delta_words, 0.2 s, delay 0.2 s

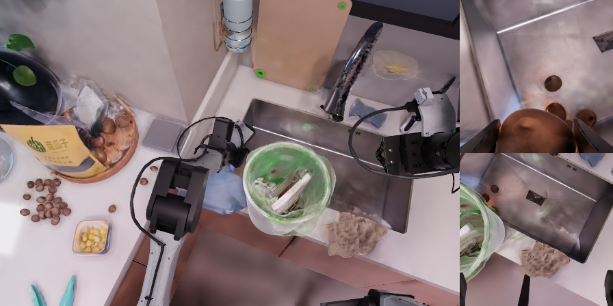R 325 527 265, -4 89 45, 99 -2 12, 98. L 14 923 478, 39 79 48, 76 2 -65, 50. Camera 842, -2 89 45, 100 2 0

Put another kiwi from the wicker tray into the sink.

R right 0 open 1 L right 53 down 33 away 25 tipaway 5 cw 13 tipright 2 close 2
